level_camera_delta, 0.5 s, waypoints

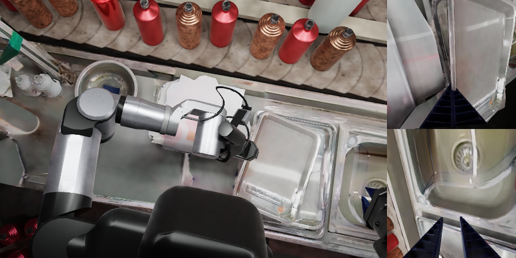R 517 982 2, 20 87 45, -21 49 -85, 30. L 167 994 122, 48 88 -5, 82 -47 -32, 2. Camera 1076, 0 98 20, 100 0 0

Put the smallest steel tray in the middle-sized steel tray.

R500499500500500500499 L535537480502484504498
